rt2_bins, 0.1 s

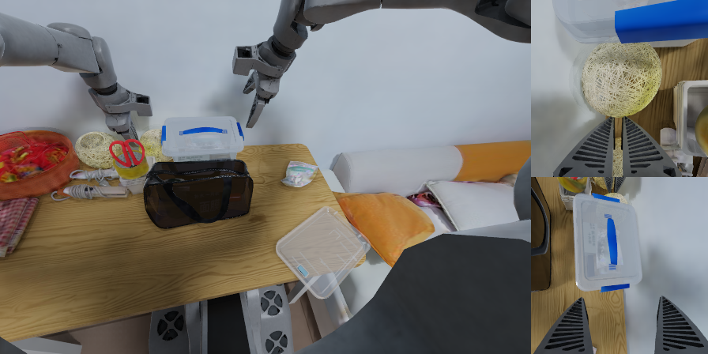R 507 -122 264, 40 19 -90, 91 -4 40, 119. L 575 268 82, 24 2 -97, -97 -6 -24, 11. Base. Head -15 49. Camera -115 9 633, 64 -24 -73, -21 -97 14

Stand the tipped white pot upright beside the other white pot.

0 128 128 128 128 128 128 0 128 126 138 128 128 128 255 128 128 128 128 128
